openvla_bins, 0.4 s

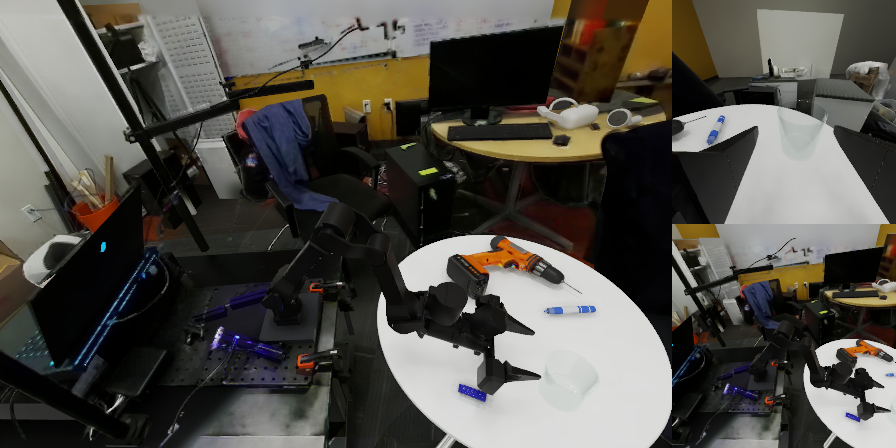R 368 244 582, 94 24 -23, -33 63 -71, 85. Camera 706, -16 -77 -62

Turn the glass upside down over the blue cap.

127 135 130 128 130 128 254
